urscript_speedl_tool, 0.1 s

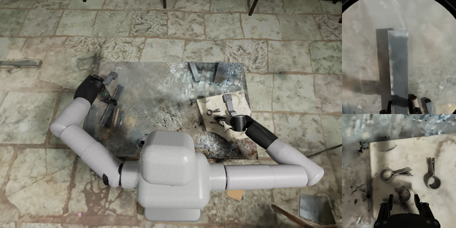R 299 1049 417, -9 88 46, 99 4 12, 47. L -415 1086 530, 0 100 1, 95 0 -32, 37. Camera 1134, -1 92 38, 100 1 0

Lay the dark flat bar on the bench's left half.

speedl(in_tool([0.000, 0.000, 0.000, 0.00, 0.00, 0.00]), a=5) # right
rq_move(81) # right
speedl(in_tool([-0.017, -0.195, 0.038, 0.07, -0.01, -0.58]), a=5) # left
rq_move(171) # left
